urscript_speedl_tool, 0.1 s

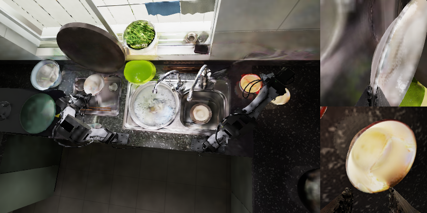R 456 1026 279, 42 90 7, 88 -43 19, 35. L -676 1072 341, 27 60 75, 14 -80 59, 5. Camera 1155, -17 96 22, 99 17 0

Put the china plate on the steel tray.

speedl(in_tool([0.001, -0.006, 0.005, 0.01, 0.03, 0.00]), a=5) # right
rq_move(158) # right
speedl(in_tool([0.000, 0.004, 0.002, -0.01, -0.04, 0.01]), a=5) # left
rq_move(255) # left
